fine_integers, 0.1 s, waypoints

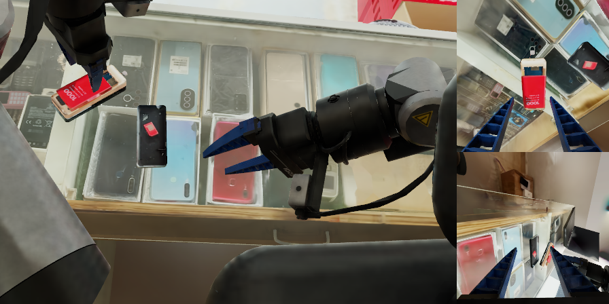R 321 100 73, 0 82 -57, 0 57 82, 59. L 483 308 64, 1 1 -100, -81 -59 -1, 60. Camera -14 188 690, 49 -14 -86, -7 -99 12
32052,9971,7308,-14,27856,14485,5899,48346,30781,6361,-27890,14216,-33,6020

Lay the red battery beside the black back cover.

32091,9995,7321,-22,27861,14481,5912,48011,30823,5889,-27919,14296,87,6140
